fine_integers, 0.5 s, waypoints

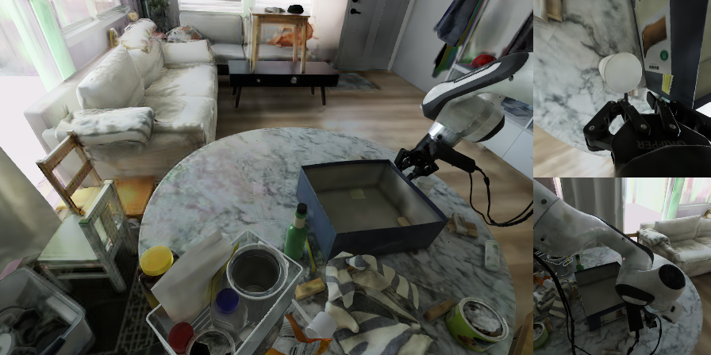R 576 -396 50, 24 24 -94, 68 65 34, 46. Camera 373 423 585, 56 -54 -63, -65 -75 5
57641,-39634,5025,11682,27298,4785,4623

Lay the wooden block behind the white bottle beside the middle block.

58221,-39052,2392,11565,27325,4903,4568
